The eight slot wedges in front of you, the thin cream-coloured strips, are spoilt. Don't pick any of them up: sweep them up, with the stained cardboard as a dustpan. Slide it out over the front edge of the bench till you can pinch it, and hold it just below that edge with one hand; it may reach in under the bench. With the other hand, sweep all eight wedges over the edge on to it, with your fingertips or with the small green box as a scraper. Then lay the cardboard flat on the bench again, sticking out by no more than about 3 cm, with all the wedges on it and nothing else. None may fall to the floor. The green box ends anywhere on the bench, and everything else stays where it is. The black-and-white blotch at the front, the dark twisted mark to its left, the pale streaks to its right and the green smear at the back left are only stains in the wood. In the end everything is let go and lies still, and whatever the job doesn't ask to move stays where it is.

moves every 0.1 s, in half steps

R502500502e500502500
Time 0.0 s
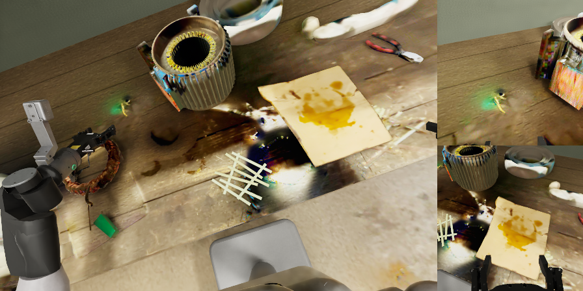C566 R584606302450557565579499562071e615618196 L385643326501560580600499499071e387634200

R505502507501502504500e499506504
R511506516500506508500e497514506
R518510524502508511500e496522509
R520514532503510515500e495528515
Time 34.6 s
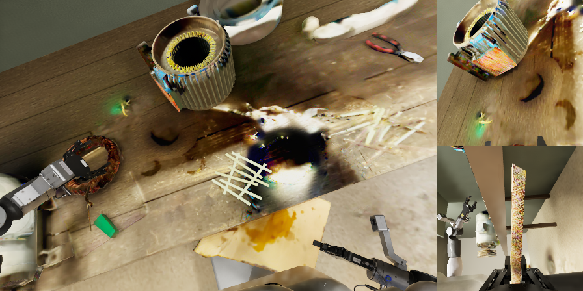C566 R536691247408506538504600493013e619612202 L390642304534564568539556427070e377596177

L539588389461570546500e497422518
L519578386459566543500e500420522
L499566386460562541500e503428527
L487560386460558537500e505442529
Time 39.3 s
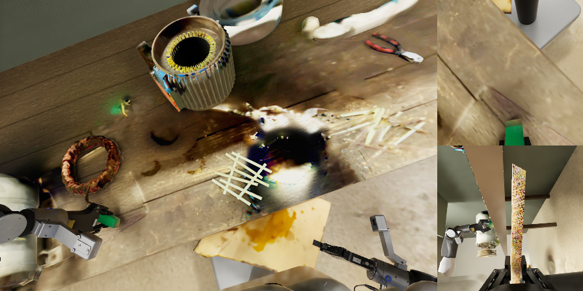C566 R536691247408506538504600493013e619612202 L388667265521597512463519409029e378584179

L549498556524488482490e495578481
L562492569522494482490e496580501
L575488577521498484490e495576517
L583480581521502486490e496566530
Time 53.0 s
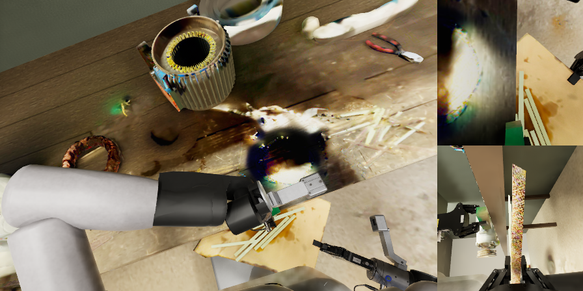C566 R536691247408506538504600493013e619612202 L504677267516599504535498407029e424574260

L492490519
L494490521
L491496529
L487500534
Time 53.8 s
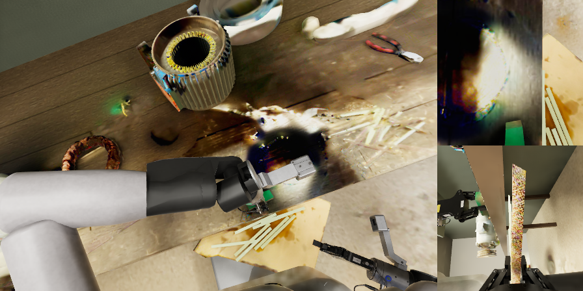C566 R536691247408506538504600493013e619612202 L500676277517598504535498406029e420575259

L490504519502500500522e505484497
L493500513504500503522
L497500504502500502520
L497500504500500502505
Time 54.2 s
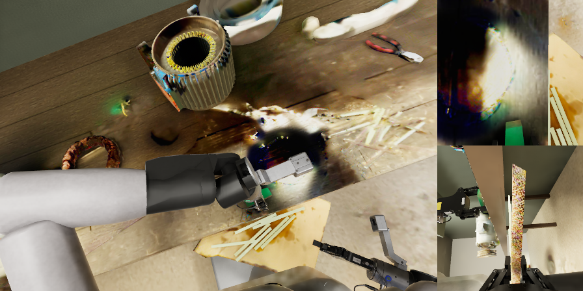C566 R536691247408506538504600493013e619612202 L499676279516599505536499407050e421574259

L497500504
hold
hold
L496486501
L494472499
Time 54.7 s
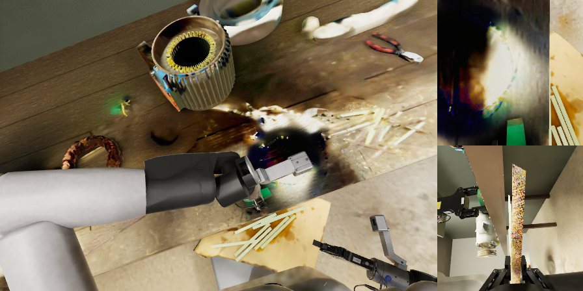C566 R536691247408506538504600493013e619612202 L499675279515599505535499406050e420572258

L494454497
L494444497
L494450499e499444475
L496460499e504444476
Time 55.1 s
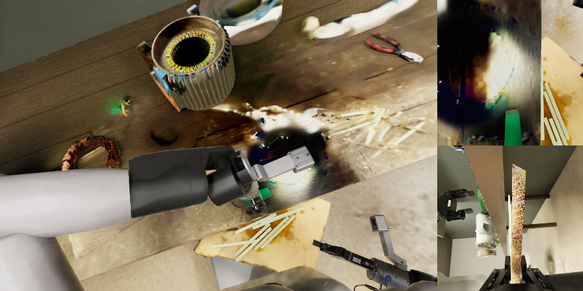C566 R536691247408506538504600493013e619612202 L498666278516599504536498407050e419565255

L493480503
L498494502
hold
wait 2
R505502507502506500490e496506491
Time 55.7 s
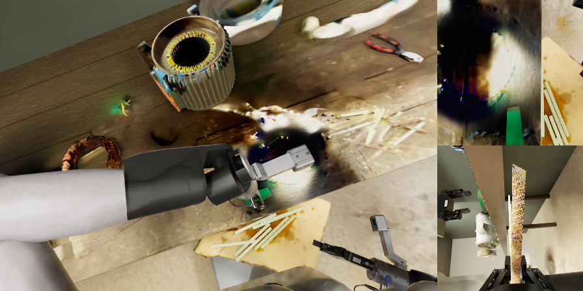C566 R536691247408506538503600493013e619613201 L497664278516599505535499407050e420562253

R520508524504518501490e487514473
R541518544506536501490e473526450
R561528556510552502490e456538431
R577536555510564502490e440548420
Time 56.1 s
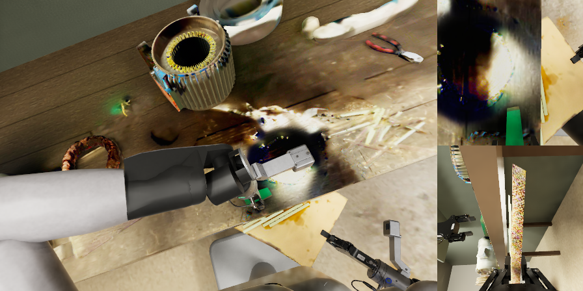C566 R545695255422502562501600497013e612618191 L497664278516599505535499407050e420562253

R587542545508572501490e424552417
R589544525508574501490e412554418
R583548503506572501490e404552427
R570548487502566502490e405546442
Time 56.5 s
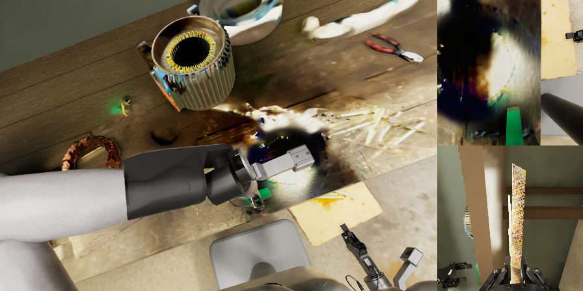C566 R562704259462498592500600502013e596627176 L497664278516599505535499406050e420562253

R551544477500556502490e413538455
R535536476498542502490e429528468
R519522483498526500490e454516483
R509508494500510500490e481508494
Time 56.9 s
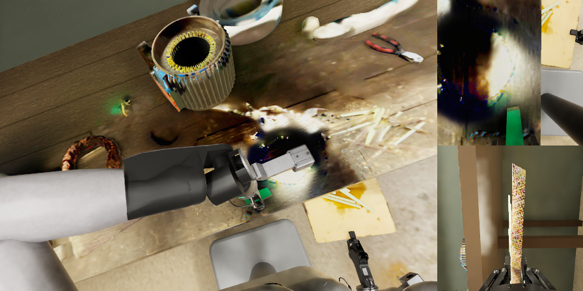C566 R568710254486500599499600500013e584632170 L497664278516599505535499406050e420562253

hold
hold
hold
hold
R512502500500502498490e498500500
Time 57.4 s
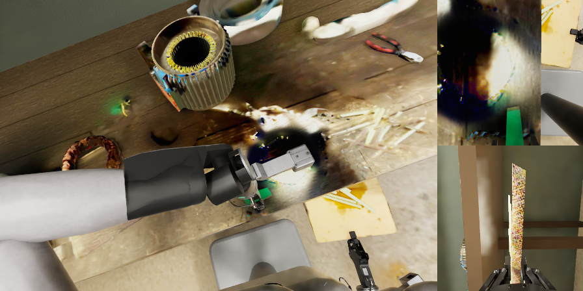C566 R569710255487499599499600501013e583632170 L497664278516599505535499406050e420562253

R547506499496510497490e495496495
R595510493493520497490e494488489
R642508482489530496490e491480482
R679500466487538495490e490474478
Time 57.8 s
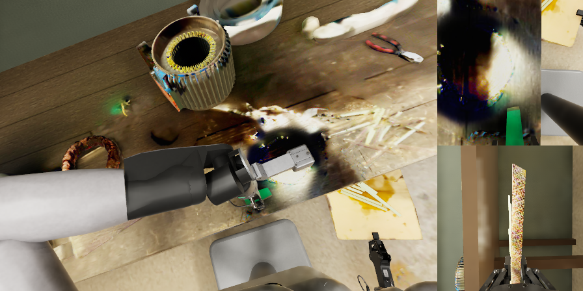C566 R590711253503504600500600496013e582630168 L497664278516599505535499407050e420562253

R705482449489544494490e488470475
R721462429491546492490e486468475
R724438412496546491490e484466475
R718412399500544490490e484464477
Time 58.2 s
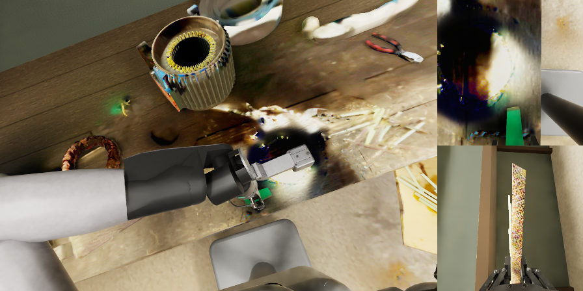C566 R633702239534508594501600491013e579624163 L497664278516599505535499407050e420562253

R700394391502542488490e484464477
R675380390504538489490e484464479
R644378397506530489490e485468481
R611386409508524489490e488472486
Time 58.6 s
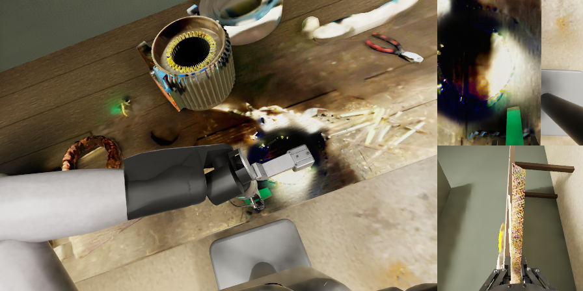C566 R666679219556501583506600495013e576618159 L497664278516599505535499407050e420562253

R578410429506518491490e490478490
R545444457503510494490e493486493
R518476481e496494497
R505494495
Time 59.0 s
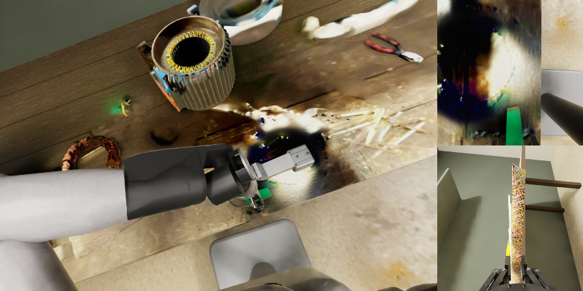C566 R674670212561497579509600497013e575616158 L497664278516599505535499407050e420562253

hold
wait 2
R495500515500496500490e500498500
R477504559499486504490e508496501
R447506622499470508490e516492503
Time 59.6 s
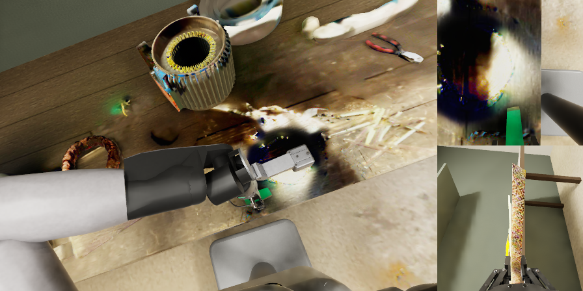C566 R671670219556498583507600497013e576615158 L497664278516599505535499407050e420562253

R411504672500456508490e525490507
R373498698500446510490e531488510
R335492707500440510490e535486511
R304478697500436508490e536484513
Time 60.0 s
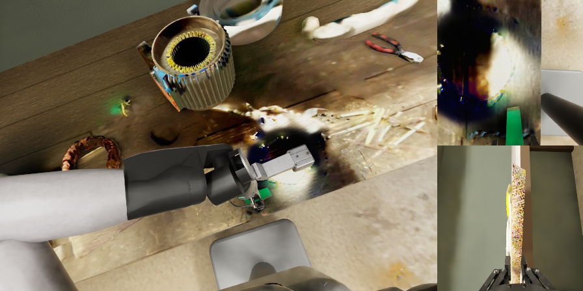C566 R644670257521502598502600498013e582613160 L497664278516599505535499407050e420562253

R284468673502436509490e536486513
R280458640503438507490e534486514
R287454605503444505490e532486514
R314454571504454503490e526486511
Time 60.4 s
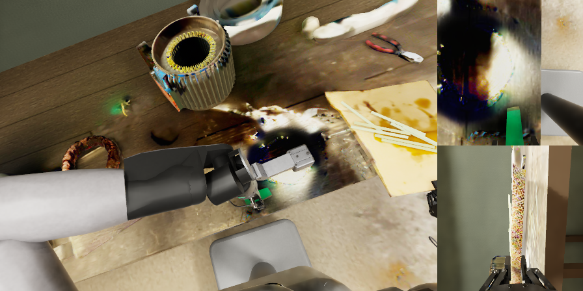C566 R602662283480501598499600499013e588610162 L497664278516599505535499407050e420562253

R355462544502464502490e521490510
R412474522502478500490e513494507
R462488509502490500490e506498503
R489498502
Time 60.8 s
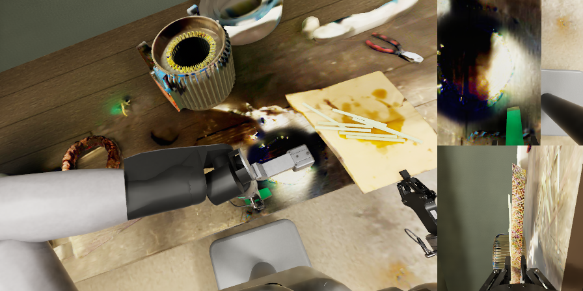C566 R587658288468499595498600500013e590609164 L497664278516599505535499407050e420562253

hold
hold
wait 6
R500512502
R499524504
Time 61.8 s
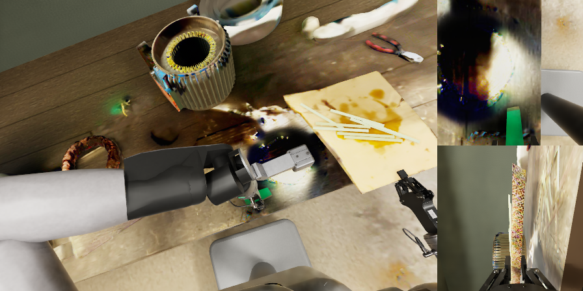C566 R586659288467499594498600500013e590610164 L497664278516599505535499407050e420562253

R502524502500502498490e472540495
R502524502e465544493
R507524503
R506524503
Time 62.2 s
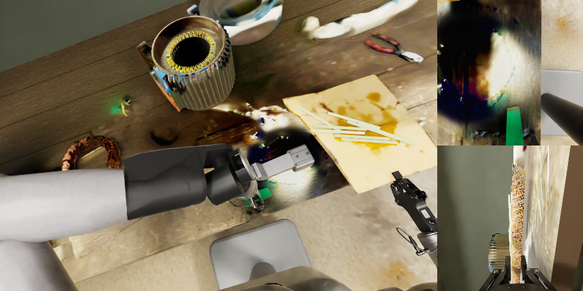C566 R586664289467499595499600500013e586617164 L497664278516599505535499407050e420562253

R502526502500502498490
R501528504e487528504
R501524504e487526504
R504524503
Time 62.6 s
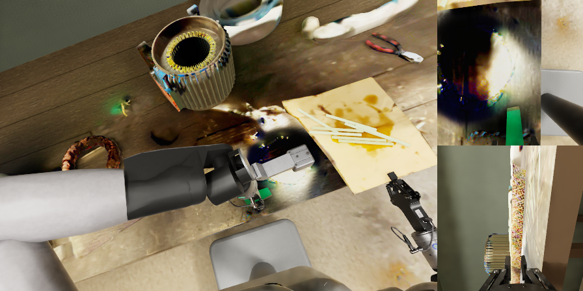C566 R586669289468499595500600501013e585622165 L497664278516599505535499407050e420562253

R502530502498502498490
R502526502
R502524502
R504526503
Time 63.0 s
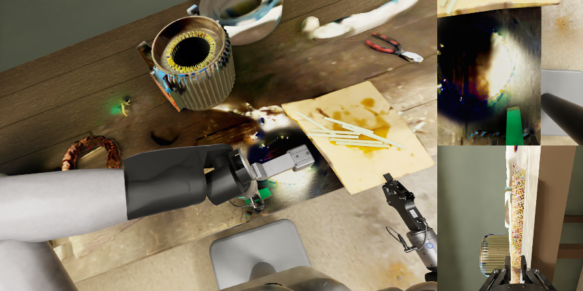C566 R585674290468500595501600500013e585624166 L497664278516599505535499407050e420562253

R504524503
R502520502
R502514502
R502510502
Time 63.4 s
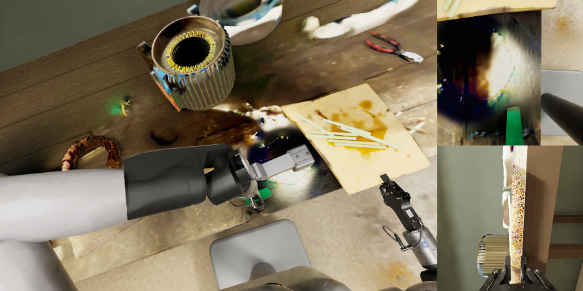C566 R585677290468500595501600500013e585627167 L497664278516599505535499407050e420562253

R502508502
R502508502
R504506503500500500516
R504504501500500500516
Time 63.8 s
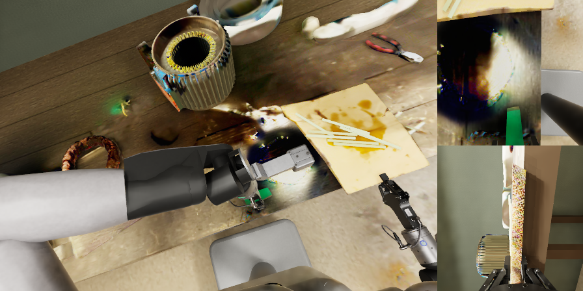C566 R585678291468500595501600501019e585628168 L497664278516599505535499407050e420562253

R502504498500500500513
R502504498
R502504498
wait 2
R504502489
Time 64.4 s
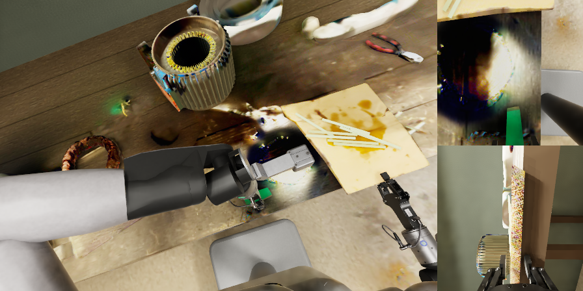C566 R585678291468500595501600501027e585628168 L497664278516599505535499407050e420562253

R506502479
R509502475
R509502483
R507498485
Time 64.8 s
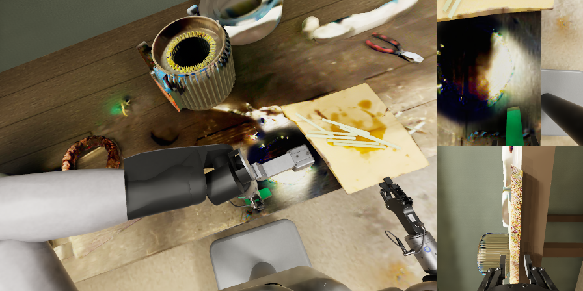C566 R586678287468500595501600501027e585626167 L497664278516599505535499407050e420562253

R507496483
R507494483
R505492485
R505492487
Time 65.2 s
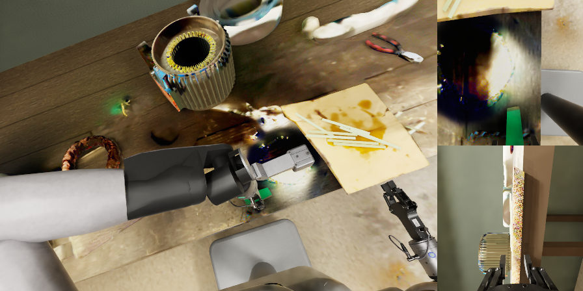C566 R588677284468500595501600500027e585624166 L497664278516599505535499407050e420562253

R505494487
R504494489
R504494491
R502494490
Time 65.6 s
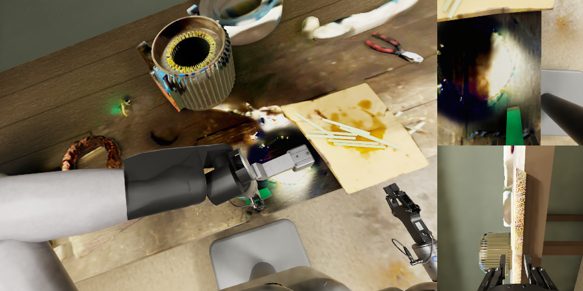C566 R588676282468500595501600500027e584622165 L497664278516599505535499407050e420562253

R501496492
R504486491
R504476489
R504478489
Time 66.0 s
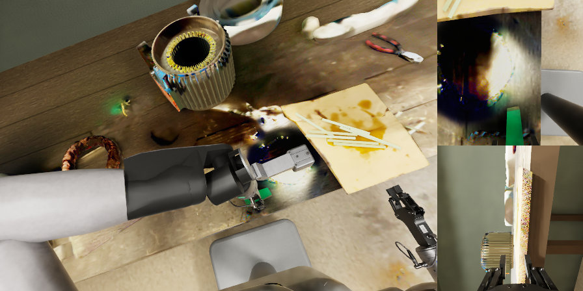C566 R589674281468500595501600500027e584620164 L497664278516599505535499407050e420562253

R503488493
R502494498
hold
hold
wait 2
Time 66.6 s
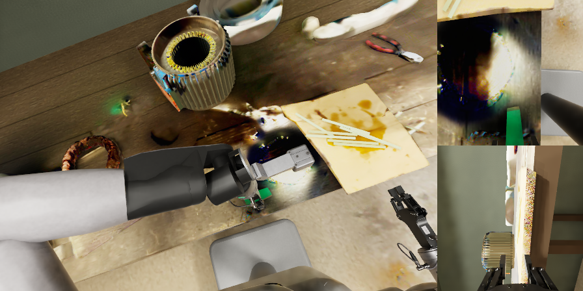C566 R589673280468500595501600500027e584619163 L497664278516599505535499407050e420562253

hold
hold
hold
hold
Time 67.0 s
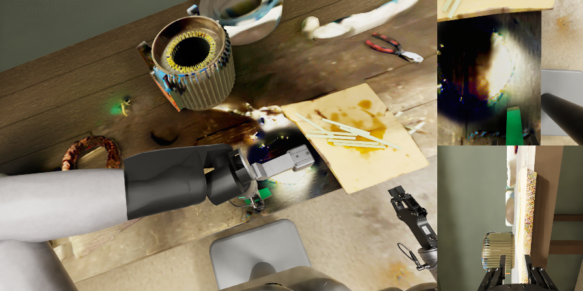C566 R589673280468500595501600501027e584619163 L497664278516599505535499407050e420562253

hold
hold
hold
hold
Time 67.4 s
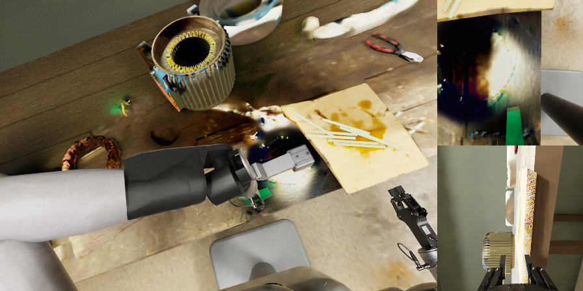C566 R589673280468500595501600501027e584619163 L497664278516599505535499407050e420562253

hold
hold
hold
hold
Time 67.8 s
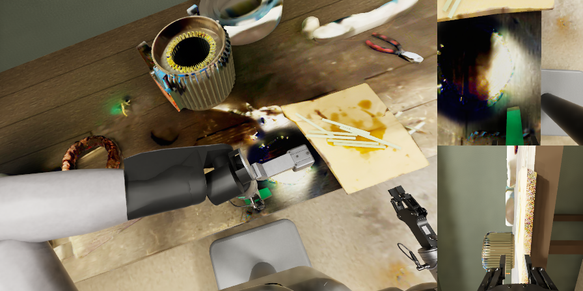C566 R589673280468500595501600501027e584619163 L497664278516599505535499407050e420562253

done
